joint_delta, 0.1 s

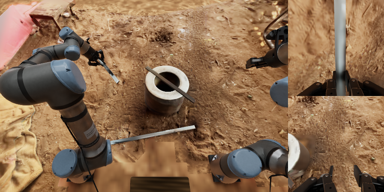R joints -71 -54 -112 -76 81 16, 382 -457 430, 48 -1 -88, 0 -100 2, 44. L joints -73 -112 -93 -65 64 -19, 661 343 163, 12 -42 -90, 56 -71 41, 21. Camera -91 35 941, 52 1 -85, 0 -100 -1

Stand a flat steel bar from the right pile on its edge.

R500500500500500500501 L540550475408428707480
